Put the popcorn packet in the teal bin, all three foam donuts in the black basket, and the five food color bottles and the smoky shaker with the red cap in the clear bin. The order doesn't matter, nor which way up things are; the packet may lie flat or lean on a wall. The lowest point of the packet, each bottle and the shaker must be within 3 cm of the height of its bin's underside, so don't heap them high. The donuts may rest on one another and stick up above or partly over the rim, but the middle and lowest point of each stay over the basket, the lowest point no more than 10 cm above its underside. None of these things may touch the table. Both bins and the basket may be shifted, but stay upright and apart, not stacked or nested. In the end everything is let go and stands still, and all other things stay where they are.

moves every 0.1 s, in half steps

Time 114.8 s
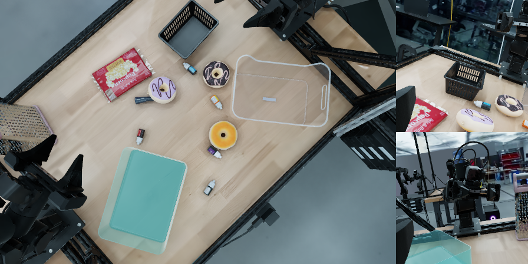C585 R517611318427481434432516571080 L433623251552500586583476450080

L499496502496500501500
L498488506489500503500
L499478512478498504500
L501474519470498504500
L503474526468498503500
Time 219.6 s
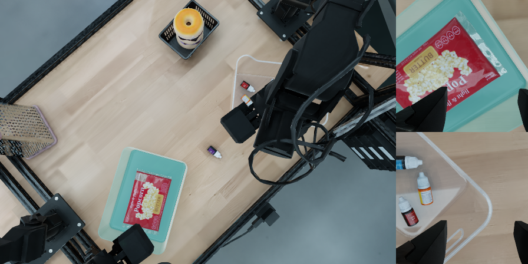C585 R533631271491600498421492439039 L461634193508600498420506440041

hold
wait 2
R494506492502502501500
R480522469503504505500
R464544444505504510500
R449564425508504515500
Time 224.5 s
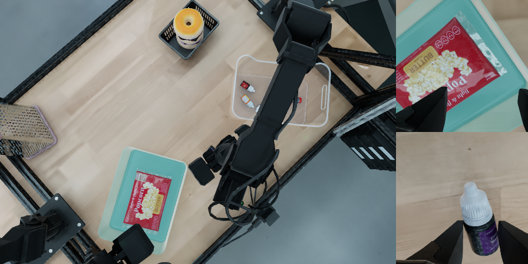C585 R513664248474596508421484441020 L461634193508600498420506440041

R501468498
R501480498
R500492500
hold
hold
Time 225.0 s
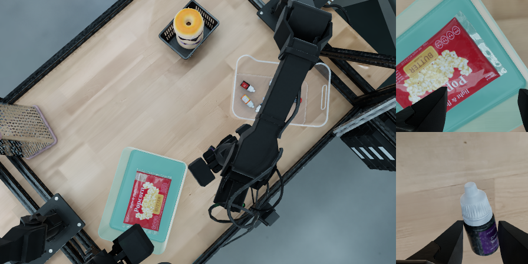C585 R513661248474596508421484441020 L461634193508600498420506440041

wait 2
R512490501501496498490
R545472509501490496490
R587450523500480492490
R619436543499472487490
R632432563501468484490
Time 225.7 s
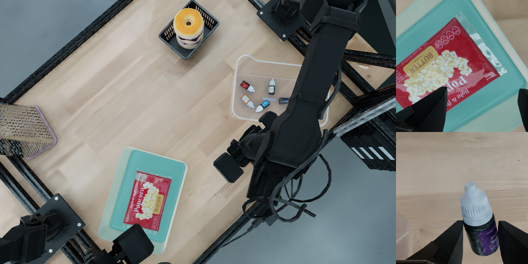C585 R531650254479598504429488430020 L461634193508600498420506440041

R629438579503468484490
R613452583502470486490
R587468573501476488490
R553482549500486492490
R521494521501494498490
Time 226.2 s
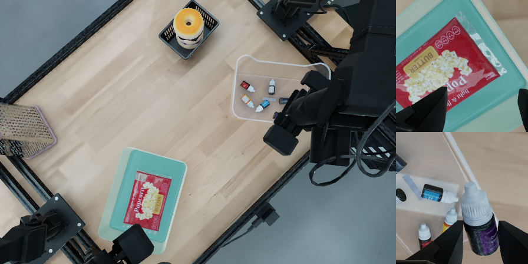C585 R553640270489599502443495418020 L461634193508600498420506440041

R505500506
hold
hold
hold
R508510502501496498490
R529536506502490494490
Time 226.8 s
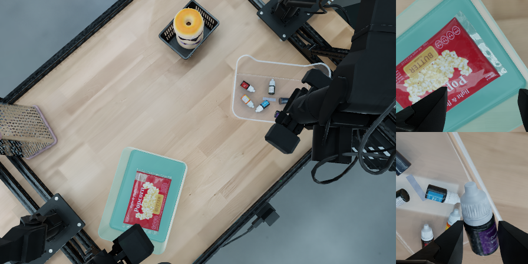C585 R554641271489599502445496417020 L461634193508600498420506440041

R553568517503482490490
R570588533503474488490
R573592544501472488490
R560578544501476488490
R539552532502486492490
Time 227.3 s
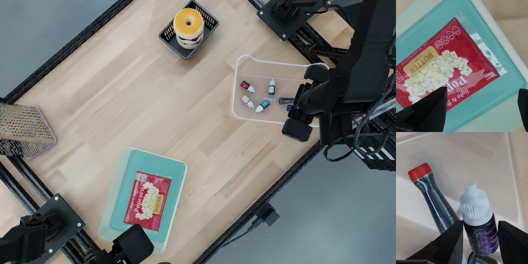C585 R569660279498600503462502407020 L461634193508600498420506440041

R515520513501494498490
R503504503
hold
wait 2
R500506500
R500510500
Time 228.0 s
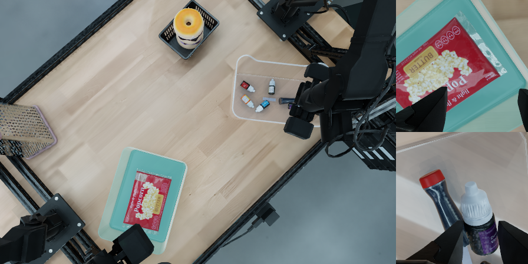C585 R570662280499600503464502407020 L461634193508600498420506440041

R500512500
R500508500
R499506502
R499508502
R498504499500500500521
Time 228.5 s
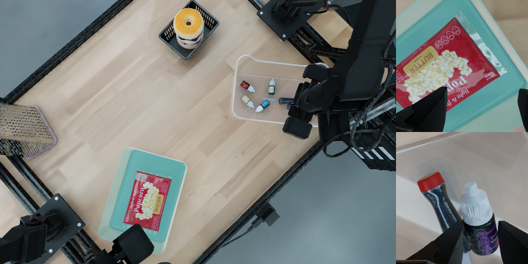C585 R571664281499600503464502407021 L461634193508600498420506440041

R498500499500500500521
R500498500501500498518
R500496500
R500486500
R500476500
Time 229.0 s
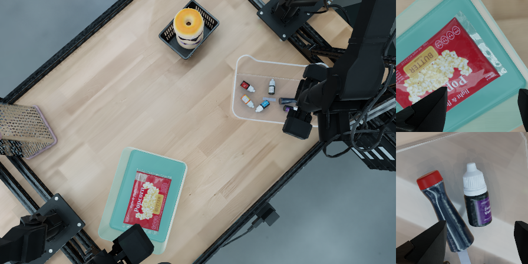C585 R570662280499600503464502407040 L461634193508600498420506440041

R501480498
R500494500
hold
hold
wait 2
R488490505500506500500
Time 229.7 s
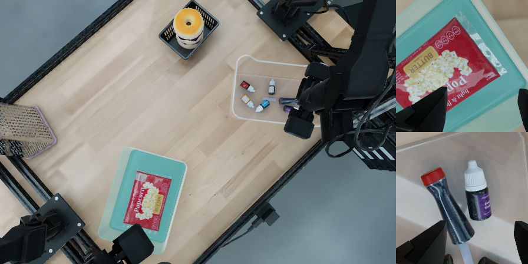C585 R570660280499600503463502407040 L461634193508600498420506440041

R458470521498518499500
R420442546496534501500
R397424576494546500500
R393418602491554502500
R406422625491558502500
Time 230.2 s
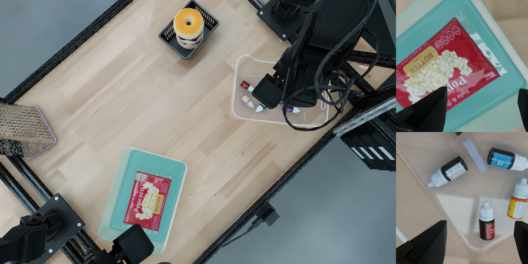C585 R549644297499600497434497425040 L461634193508600498420506440041

R431434630493556502500
R459448621495550503500
R480466598495540503500
R493480560495526503500
R497494524498510501500
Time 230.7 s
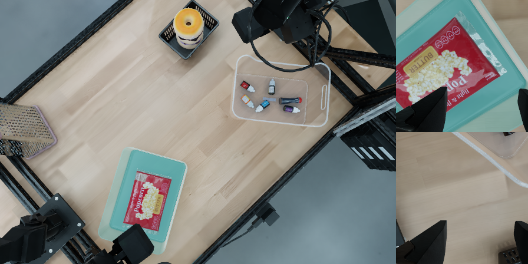C585 R541634320495600494413493452040 L461634193508600498420506440041

R499498504
hold
hold
hold
hold
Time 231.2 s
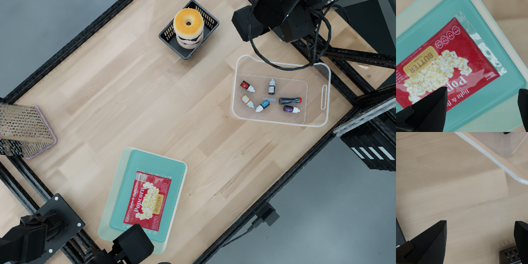C585 R541634321495600494412493452040 L461634193508600498420506440041

hold
hold
hold
hold
hold
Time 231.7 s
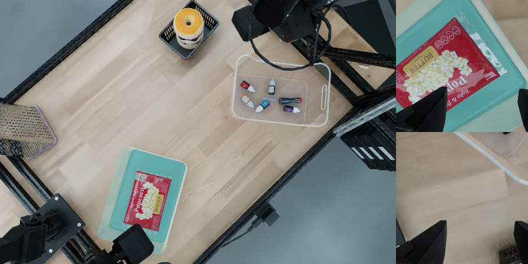C585 R541634321495600494412493452040 L460634193508600498420506440041

hold
hold
hold
hold
hold
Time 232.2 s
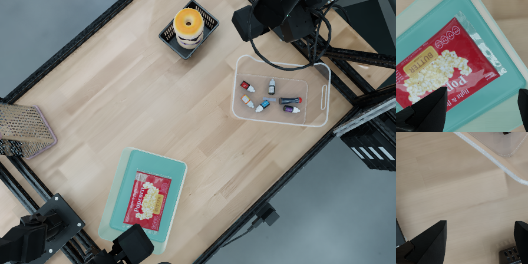C585 R541634321495600494412493452040 L460634193508600498420506440041

done
